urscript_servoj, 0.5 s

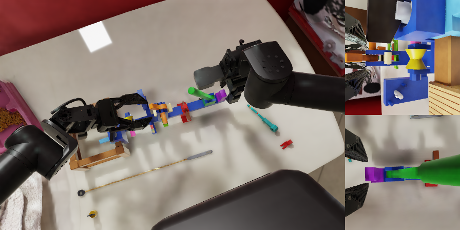R joints -39 -49 67 -114 28 60 77, 375 -233 132, -1 0 -100, 100 -3 -1, 40. L joints -57 52 -93 -91 -138 7 37, 386 29 184, -2 -86 -51, 100 -3 0, 47. Camera 168 29 942, 23 -8 -97, -33 -94 0
servoj([-0.6852, -0.8512, 1.1637, -1.9885, 0.4833, 1.0537, 1.3471]) # right
rq_move(147) # right
servoj([-0.9990, 0.9093, -1.6192, -1.5806, -2.4035, 0.1304, 0.6495]) # left
rq_move(129) # left

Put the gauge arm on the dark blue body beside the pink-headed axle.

servoj([-0.7211, -0.8750, 1.1680, -2.0427, 0.4983, 1.0860, 1.3985]) # right
rq_move(146) # right
servoj([-1.0188, 0.9474, -1.6178, -1.6167, -2.3926, 0.1209, 0.6625]) # left
rq_move(125) # left
